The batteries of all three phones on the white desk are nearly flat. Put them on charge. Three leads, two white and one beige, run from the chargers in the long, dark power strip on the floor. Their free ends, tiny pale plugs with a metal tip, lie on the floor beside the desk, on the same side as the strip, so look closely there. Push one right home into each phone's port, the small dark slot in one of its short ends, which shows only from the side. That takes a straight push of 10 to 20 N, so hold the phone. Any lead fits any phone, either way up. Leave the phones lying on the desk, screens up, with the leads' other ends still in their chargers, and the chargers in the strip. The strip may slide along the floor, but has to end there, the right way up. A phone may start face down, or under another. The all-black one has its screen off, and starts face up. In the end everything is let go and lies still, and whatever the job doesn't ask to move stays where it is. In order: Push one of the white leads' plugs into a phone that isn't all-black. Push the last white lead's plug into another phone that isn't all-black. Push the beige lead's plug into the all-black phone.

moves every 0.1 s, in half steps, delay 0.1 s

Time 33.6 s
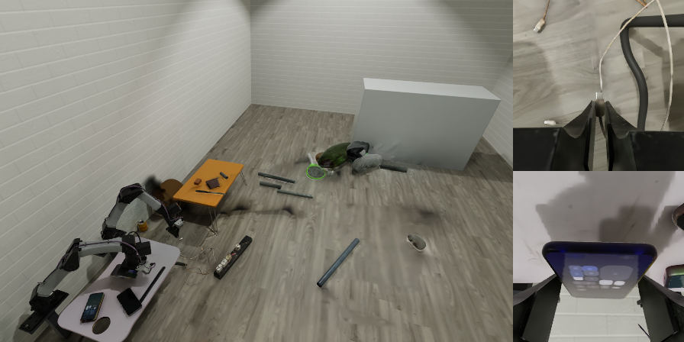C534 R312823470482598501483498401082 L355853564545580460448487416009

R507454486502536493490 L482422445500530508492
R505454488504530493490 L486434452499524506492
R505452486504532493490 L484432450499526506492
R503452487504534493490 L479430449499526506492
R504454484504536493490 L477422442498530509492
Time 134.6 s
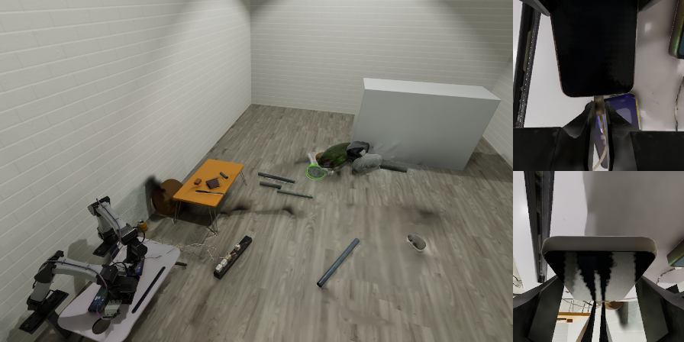C534 R327821441497598520400497497076 L327818465488588454401486499010

R508500484495504497490 L510502491
R508500484495504497490 L510500491
R508502484495504497490 L510502491
R507502486 L509502494
R503502489 L505502495
R500502492
R498500492
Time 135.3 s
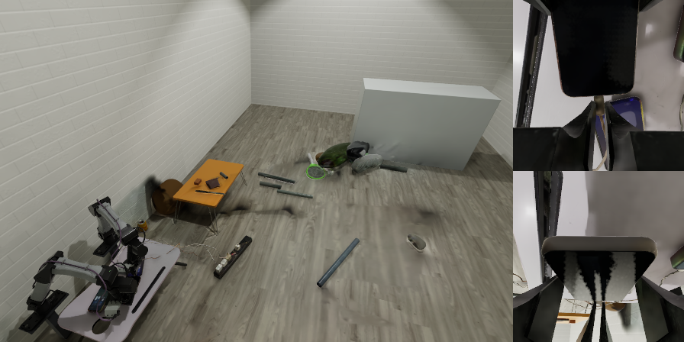C534 R328821440498598519400499498076 L329819464489588454401488500010

R499500494
R499500494
R499500494
R499500494
R497500497
R497500497
R497500497
R497500497
R497500497
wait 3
L499498502500500500525
L499498502500500500525
L499500502502498500521
L504508516508496498500
L505510519510496498500
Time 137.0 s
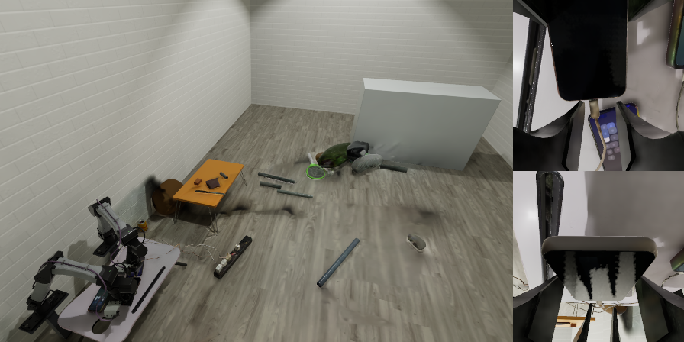C534 R329822439498599517400499499076 L328818461487586450401486503034

L505510519510494498500
L505510519510496498500
L504508517508496498500
L501508514506496501500
L496478517
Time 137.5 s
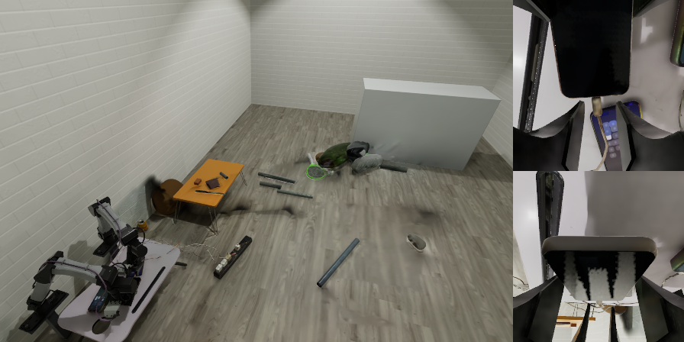C534 R329822439498599517400499499076 L329818462489587452401488501034

L494450524
R496506499502510500490 L502432543502492501517
R494514493502522500490 L513416561500486500517
R496512493502526500490 L513424561498486499510
R507502494501530496490 L513436569500484498530
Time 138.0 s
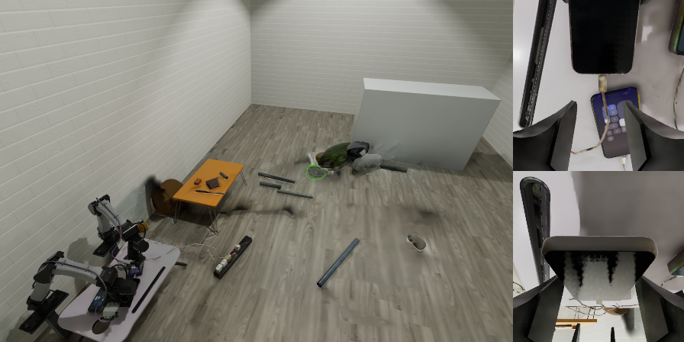C534 R325826439495598517400494504076 L331811469492588453401488494050

R517496492502532491490 L512448575500482500530
R514498488500534490490 L517452584500478502519
R514496488500528492490 L510460567500482500500
R516498490500526492490 L508460566500482500507
R520500491500522492490 L507458568498482500507
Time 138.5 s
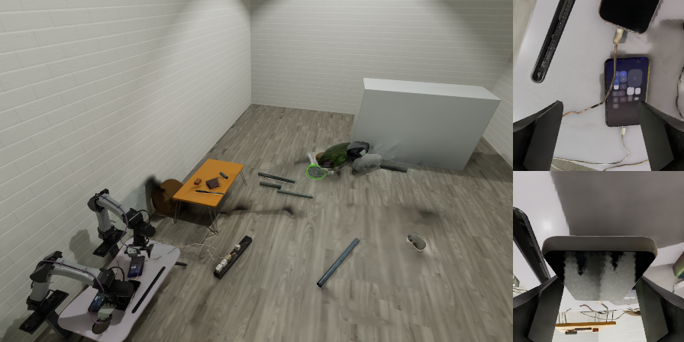C534 R325828438498599517402495519076 L335805483499588452403488480082

R516504490500522492490 L509456580498478500500
R514500490500518492490 L506462566498482500500
R517500492500514492490 L505460563498482499500
R519498493500510490490 L506458565498482499500
R519502493500508490490 L511452578498478499500
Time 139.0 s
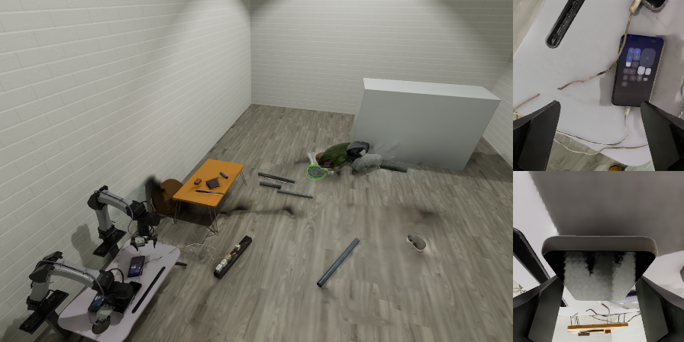C534 R325831437499599517404495526076 L339801498506588453408487464086

R515500494500508492490 L508456564497482497500
R515502494500506492490 L500462533497492497500
R515506494500506492490 L489472507
R515508494501506494490 L489476499
R513510495501506494490 L491476498
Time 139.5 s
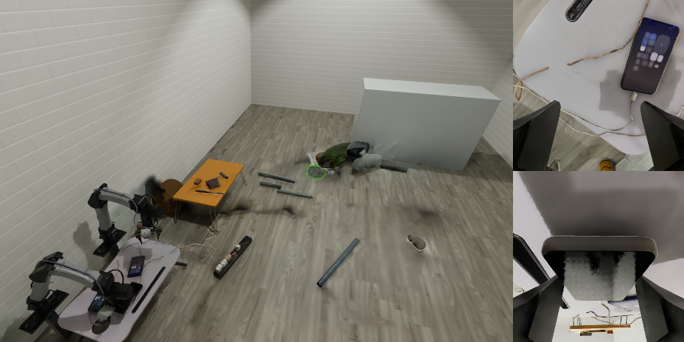C534 R325832437500599517404496526076 L340799505510588454411487457086

R515510494501506494490 L493476498
R513514495501506496490 L493476498
R511512495501506496490 L493478498
R511510495501506496490 L495482497
R509510494500504498514 L497490495
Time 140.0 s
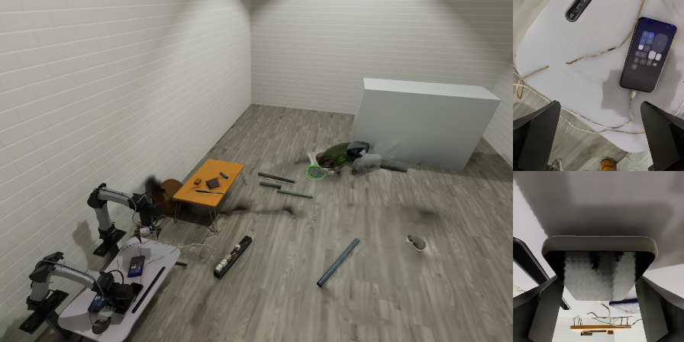C534 R326833437502599517404497527076 L340796505511588454410489458086

R511506495500504498511 L499498494
R511504495500504498510 L499502496
R511506493
R511506493
R509506496
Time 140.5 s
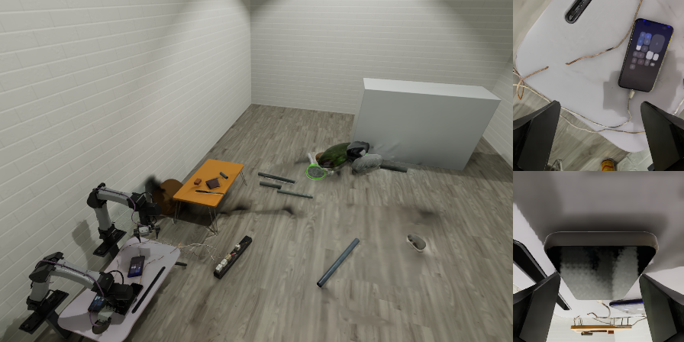C534 R326833437503598517404498528086 L339795505510588453410488458086

R505506497
R504506499
R502496500
R502488500
R502480500
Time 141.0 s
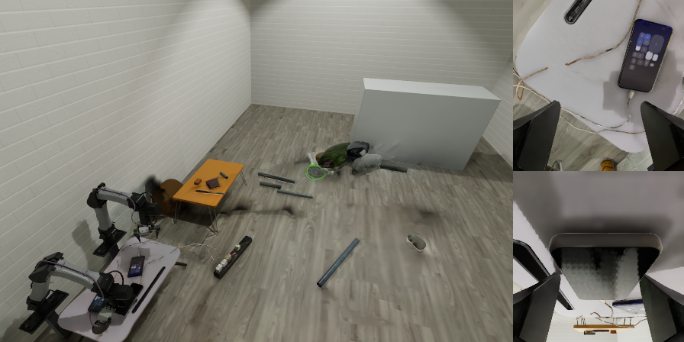C534 R327833437504598517404499528086 L339795505510587453410488458086

R502472500
R496450499
R492430500
R484412485
R475402473
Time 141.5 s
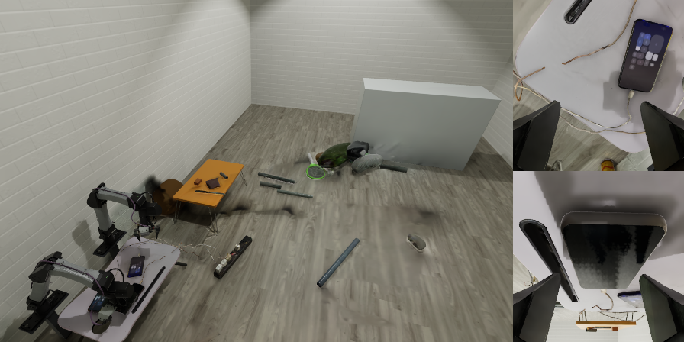C534 R330826436505598517404500529086 L339795505510587453410488458086

R469400466
R469424475
R465436484499494504500
R464446488499492506500
R468444485501492504500
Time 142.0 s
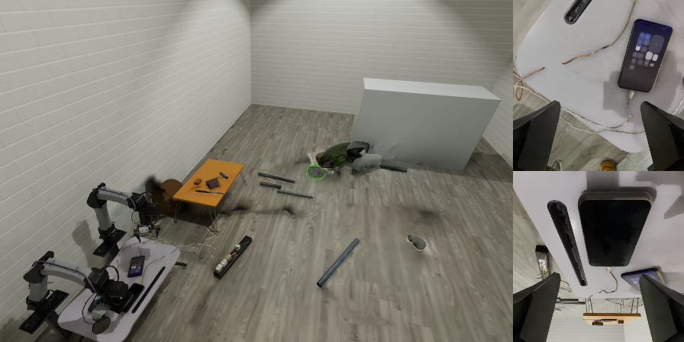C534 R328816430504598517405498532086 L339795505510587453410488458086

R473440484500492500500
R472444488500492500500
R474450494500492500500
R474454496500492500500
R476456496500492500500
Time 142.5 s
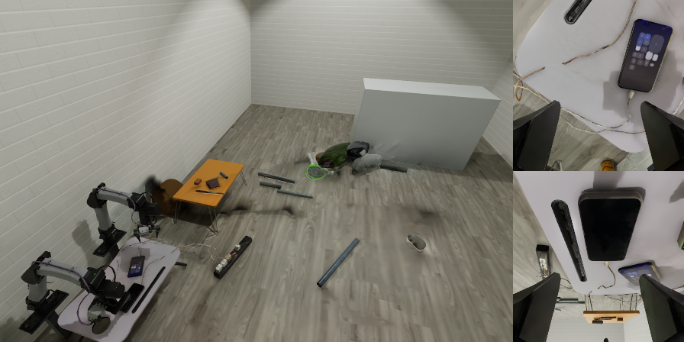C534 R328811428504598517405498532086 L339795505510587453410488458086

R476454496500492500500
R478454495500492500500
R477460499500492500500
R478464501500492500500
R478470503500492500500
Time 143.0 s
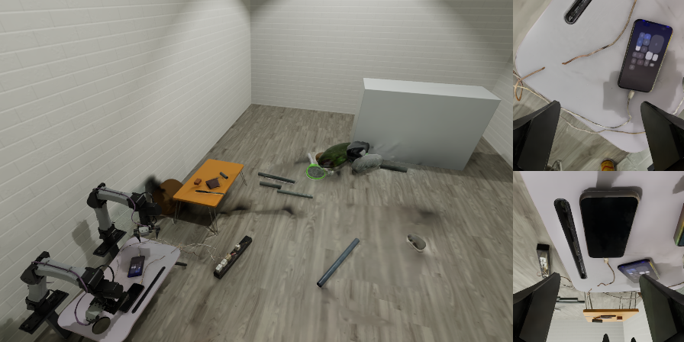C534 R327809426503598517405498532086 L339795505510587453410488458086

R480470503500492500500
R482470502500492498500
R482470502500494498500
R484474504
R488482503
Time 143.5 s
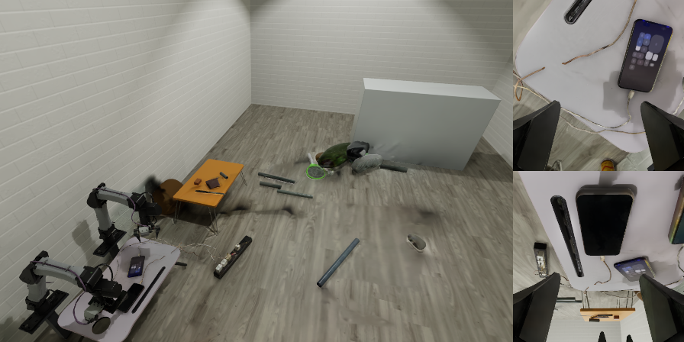C534 R325805427504598517405499530086 L339795505510587453410488458086

R494494501
hold
R500504500
R502504500
R502504500
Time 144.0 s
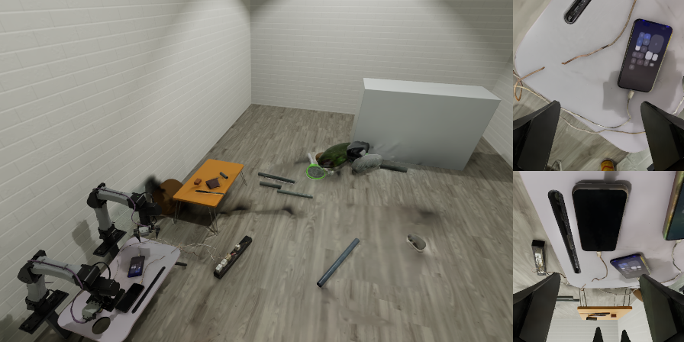C534 R324805427504598517404498529086 L339795505510588453410488458086

R502504500
R502504500
R502504500
R502504500
R502504500
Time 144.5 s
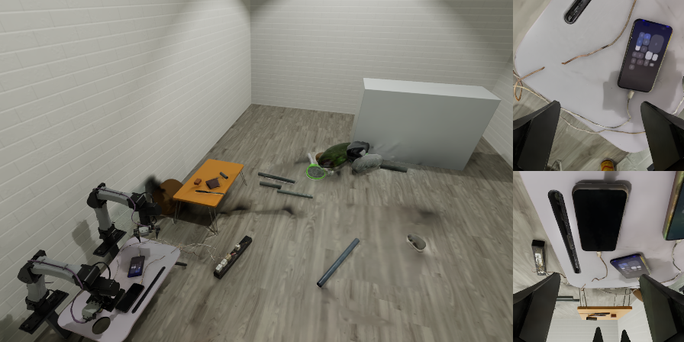C534 R324805427504598517404498529086 L339795505510588453410488458086

R502504500
R502504500
R502504500
R502504500
R502504500
